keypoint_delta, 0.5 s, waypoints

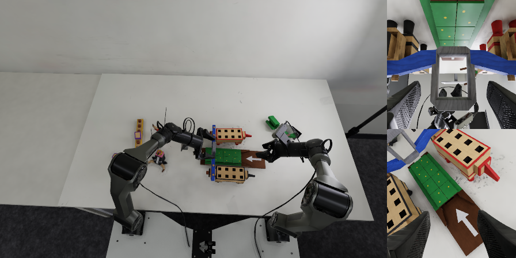R 297 869 368, -63 73 28, 62 25 74, 59. L 75 874 384, 82 58 -5, 7 0 100, 82. Camera 996, -1 88 48, 100 1 0

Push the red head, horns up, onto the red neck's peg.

R500500500497499497503502503 L501500500498502499498500499
